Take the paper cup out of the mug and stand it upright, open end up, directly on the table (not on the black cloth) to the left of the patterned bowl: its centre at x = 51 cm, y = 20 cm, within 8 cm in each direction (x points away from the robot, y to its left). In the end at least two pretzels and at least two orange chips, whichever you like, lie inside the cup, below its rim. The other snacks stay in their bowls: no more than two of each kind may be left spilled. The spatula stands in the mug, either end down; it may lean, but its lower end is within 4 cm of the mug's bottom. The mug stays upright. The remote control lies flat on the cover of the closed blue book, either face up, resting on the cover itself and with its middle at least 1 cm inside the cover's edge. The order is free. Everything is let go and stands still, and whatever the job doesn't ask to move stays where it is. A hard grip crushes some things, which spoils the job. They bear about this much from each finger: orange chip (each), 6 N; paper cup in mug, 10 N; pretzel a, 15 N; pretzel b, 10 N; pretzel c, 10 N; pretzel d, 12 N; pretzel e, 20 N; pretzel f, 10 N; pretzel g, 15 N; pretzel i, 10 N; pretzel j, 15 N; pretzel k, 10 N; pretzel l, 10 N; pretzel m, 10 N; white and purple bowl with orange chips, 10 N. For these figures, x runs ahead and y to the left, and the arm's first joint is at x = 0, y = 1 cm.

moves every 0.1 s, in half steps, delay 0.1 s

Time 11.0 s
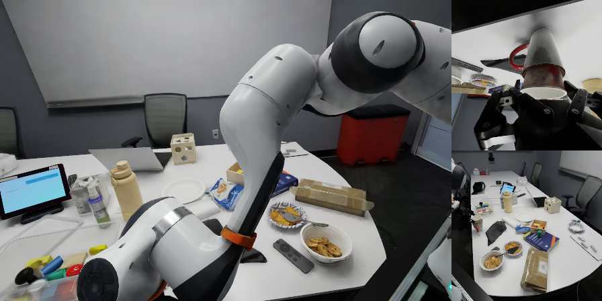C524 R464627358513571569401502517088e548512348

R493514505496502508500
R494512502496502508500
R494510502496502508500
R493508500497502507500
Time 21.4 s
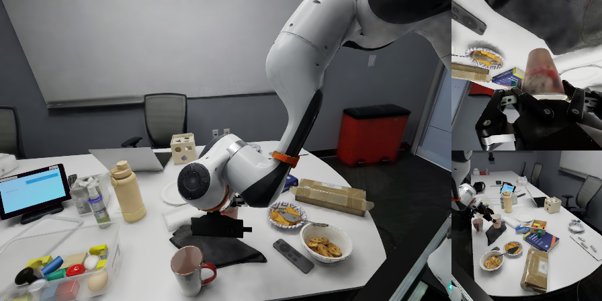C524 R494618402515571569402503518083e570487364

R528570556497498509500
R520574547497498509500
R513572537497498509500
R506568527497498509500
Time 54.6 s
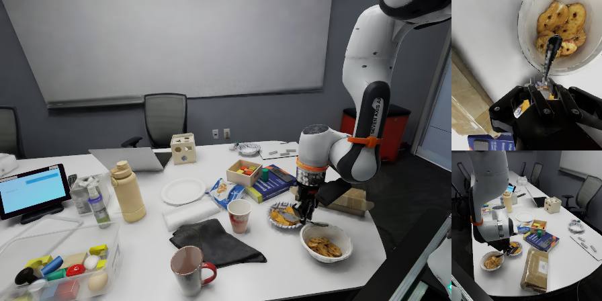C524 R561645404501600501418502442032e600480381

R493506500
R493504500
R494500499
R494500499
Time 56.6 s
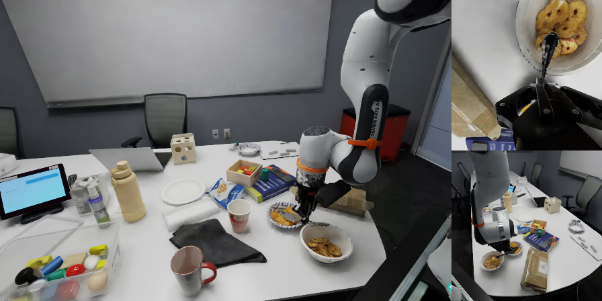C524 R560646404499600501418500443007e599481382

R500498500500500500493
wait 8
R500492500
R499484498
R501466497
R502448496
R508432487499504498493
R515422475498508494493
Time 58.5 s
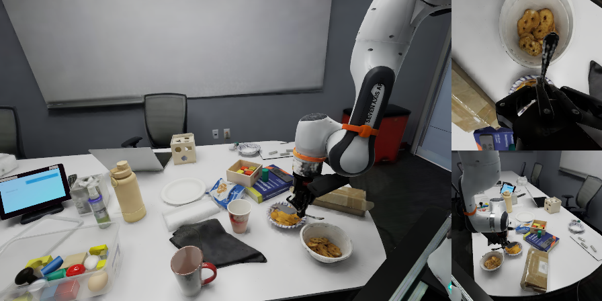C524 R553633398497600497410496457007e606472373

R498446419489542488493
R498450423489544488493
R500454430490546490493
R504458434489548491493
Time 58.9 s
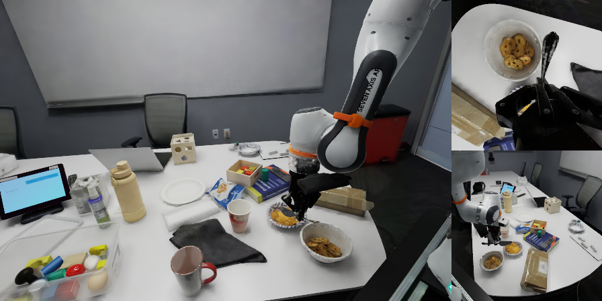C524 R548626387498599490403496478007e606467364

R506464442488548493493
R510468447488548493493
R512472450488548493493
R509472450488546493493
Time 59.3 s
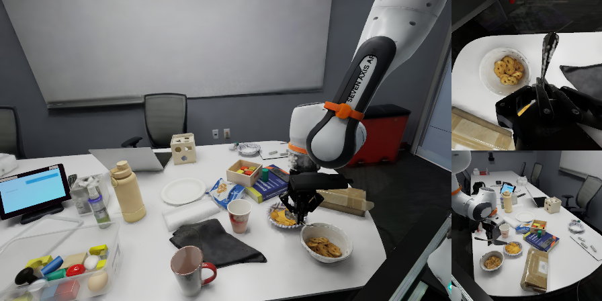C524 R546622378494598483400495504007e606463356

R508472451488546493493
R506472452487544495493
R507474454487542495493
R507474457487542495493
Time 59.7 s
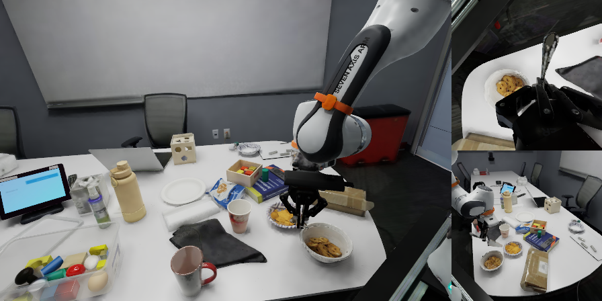C524 R543618370489597477405497531007e605461347

R506478462483540497493
R506478467481538496493
R505482472476536497493
R503484476473536496493
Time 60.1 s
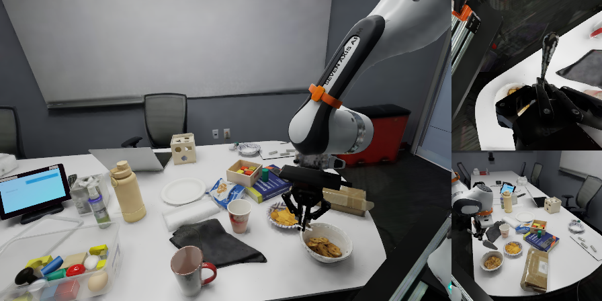C524 R543616366484594471414501551007e604460340

R503496486473532499493
R502504492471530503493
R498514494475522505493
R496518491476514507493
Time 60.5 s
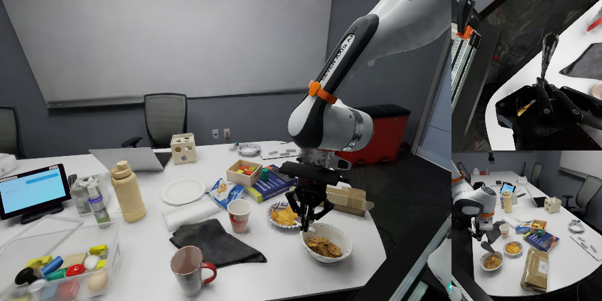C524 R545616366480591465422507562007e605460342

R493520490480508509493
R489520495484504509493
R489516498488502508493
R490516500490500510493
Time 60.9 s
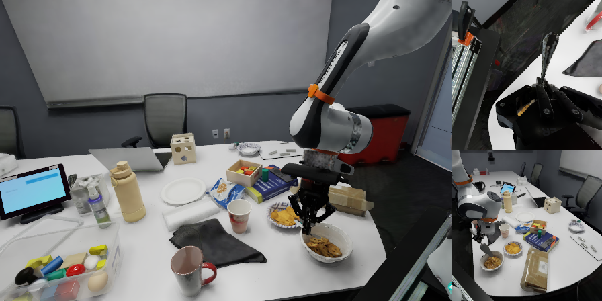C524 R546619365477588459425510565007e607462351

R491516501491498508493
R493512500493496507493
R491508501495496506493
R491504501495496506493
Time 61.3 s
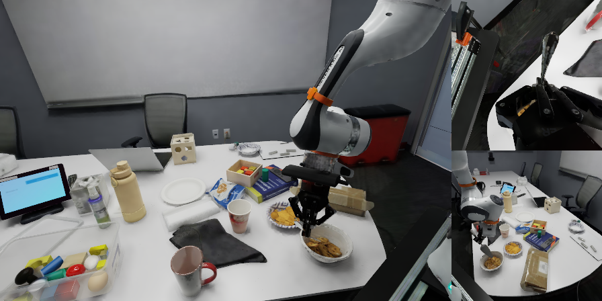C524 R546621365475587457425511565007e607463356

R493502500496496505493
R493502500496496505493
R494502499498496504493
R496502501
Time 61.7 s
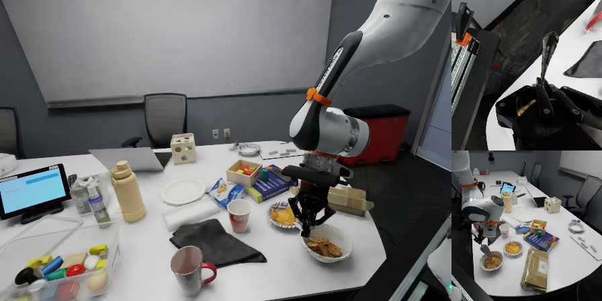C524 R545621365475587457425510565007e608464358

R496502501
R496500501
R496500501
R496500501
R496500501
R496500501
R496500501
R496502498
R496500498
hold
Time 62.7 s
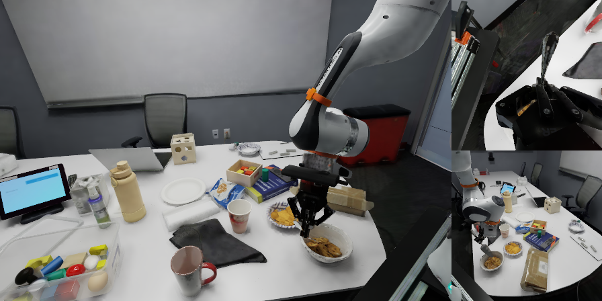C524 R545621365474586456424510564007e608464359

hold
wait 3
R502504499
R503506501
R506516501
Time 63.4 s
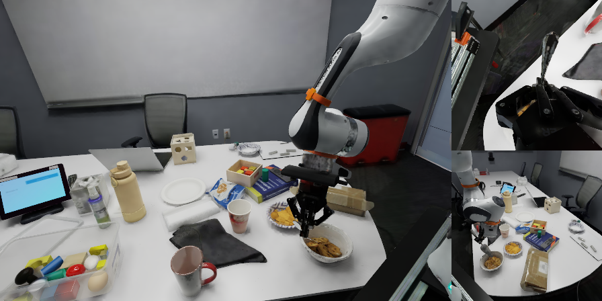C524 R545621365474586456424510564007e608464360

R507524503
R508530504503502498493
R508532504
R508534504504500495493
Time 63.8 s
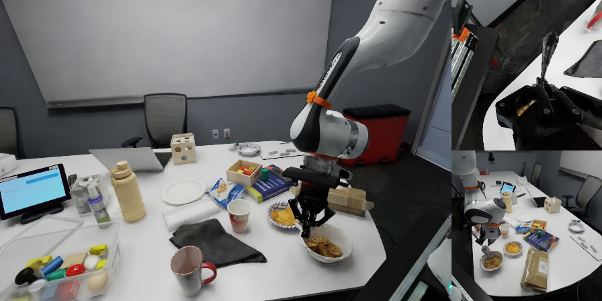C524 R546624366474586456424510564007e609466364

R511532505505500494493
R510532508507502493493
R508530509509502492493
R509532506511504488493
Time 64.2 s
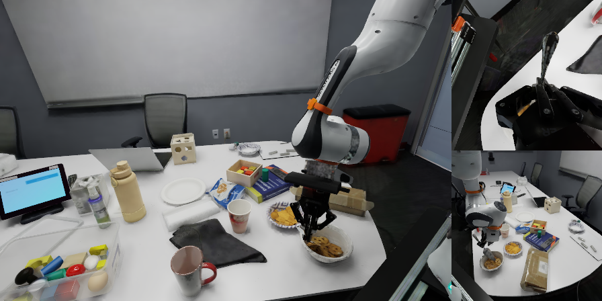C524 R549628368476588458423509563007e608468368

R509532506513504484493
R511532505517504479493
R513534508520504476493
R515532507523506477493
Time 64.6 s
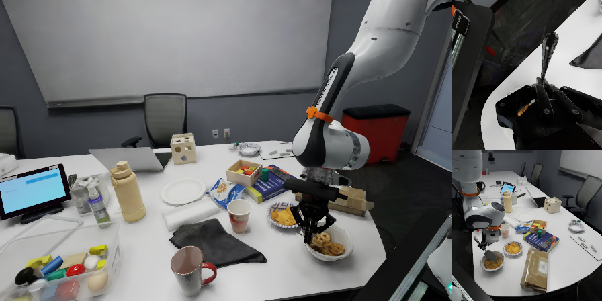C524 R550633369483592464424511564007e604470369

R513528505525506476493
R511520502519506482493
R510516500525506480493
R511512502533508477493
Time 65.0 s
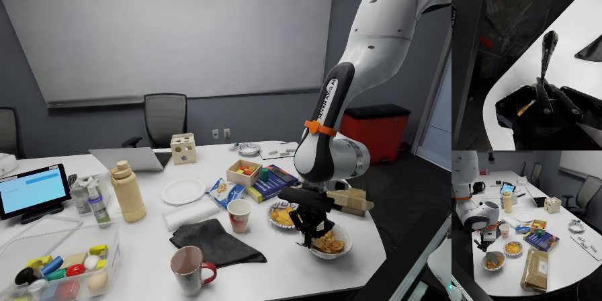C524 R551637370492596472425513565007e595471366

R513508501542508473493
R508500494547508473493
R503492493550508473493e422490340
R501484494552508474493e430494320
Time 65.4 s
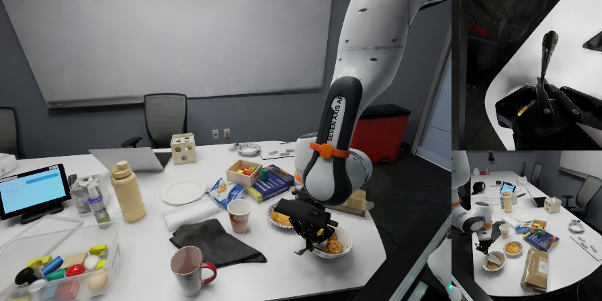C524 R553641370506599489428512568007e584472355

R499478498555508474493e444498305
R499474498558506475493e455506296
R498472497552506477493e468508316
R497474495546506478493e479510335
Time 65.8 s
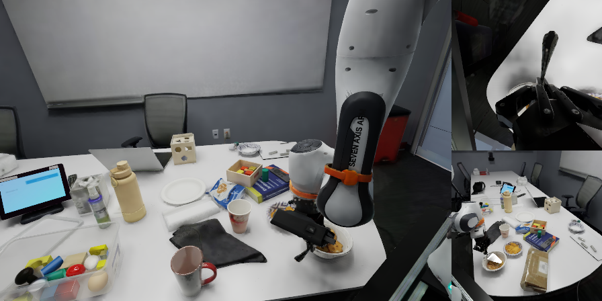C524 R554640370517598507429507570007e577472337

R493478497536506485493e490510376
R491484497524504493493e497506417
R491490501513504498493
R498494504506506498493
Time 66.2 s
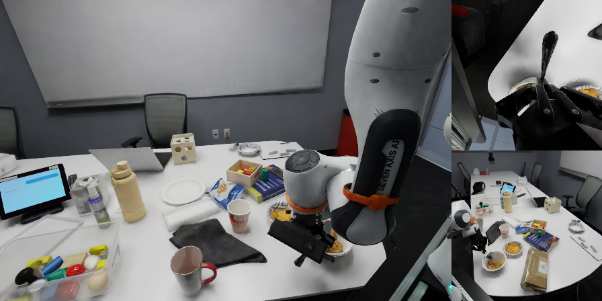C524 R553638370522595521429501570007e575474323

R497494502503506501493
R495494496
R494496492
R495496489
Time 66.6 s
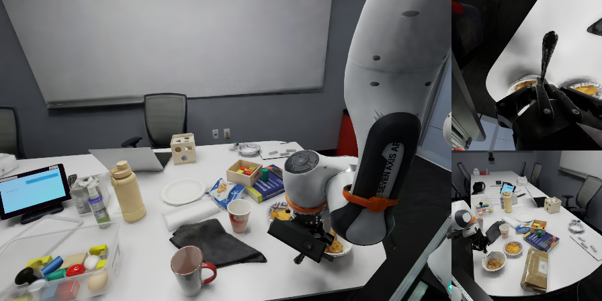C524 R554637371523595522430501571007e574474321

R495496489
R495496489
R495496489
R495496489
R495496489
R496496491
R495496493
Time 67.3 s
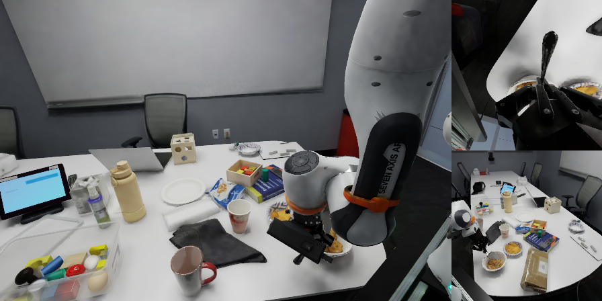C524 R553637371523595522431500572007e574474321

R498496497
R499496498
R501496497
R501496497
R501496497
R499496496
R499498496
R499498496
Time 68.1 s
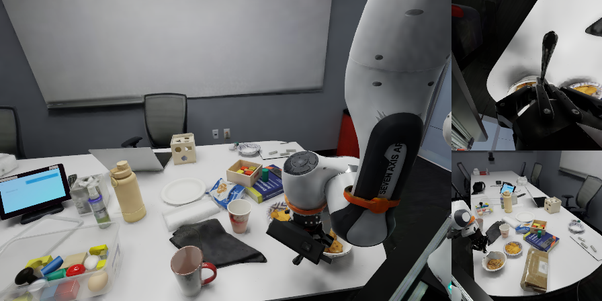C524 R553637371523595522431500572007e575474321

R499498496
R499498496
R497496499497496502493
R495494506496492501493
R489490520492482503493
R485486535489474505493
R477482552487464509493
R473478562484456511493
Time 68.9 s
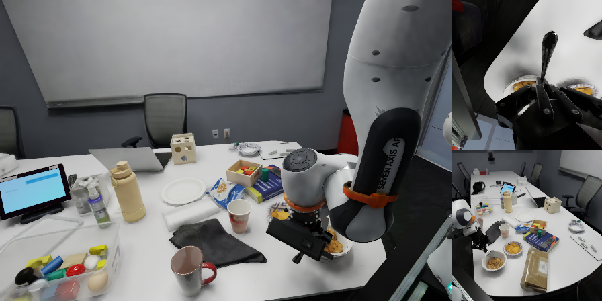C524 R551636374521595522424502565007e576473325

R469478565482452512493
R465478563480448514493
R463478559481448515493
R463478559483448514493
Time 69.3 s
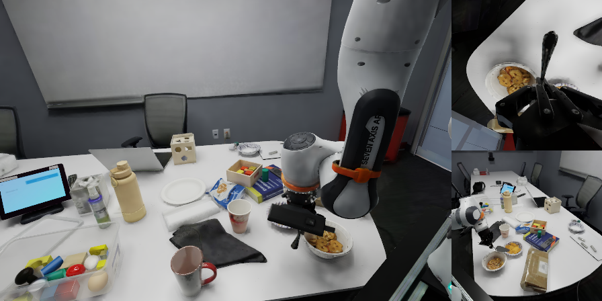C524 R548633384512598517411503546007e579471336

R465482558485446513493
R467486559485446510493
R470492559488444508493
R473498560489444505493
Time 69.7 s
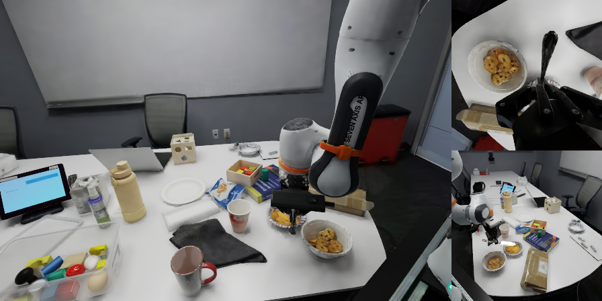C524 R544630394504599511403502522007e584469347

R475502559489444502493
R477506555490446500493
R477510555490446500493
R477516555489446498493
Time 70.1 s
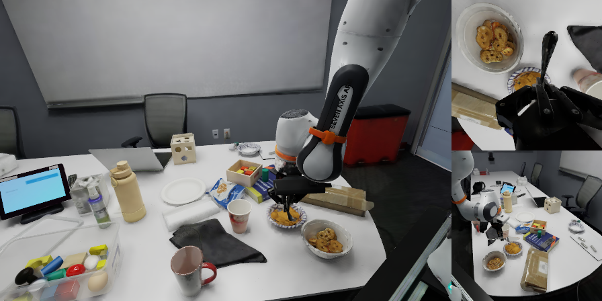C524 R541628404501600509400501496007e588470355

R476522550487450499493
R477526545487454499493
R476528536488462501493
R481528518491474501493
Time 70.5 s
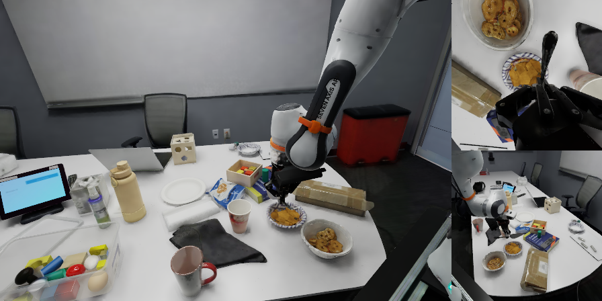C524 R539627412500600505404502473007e590471361

R481526511491478501493
R482526505491480501493
R483524507491480501493
R484522509491480501493
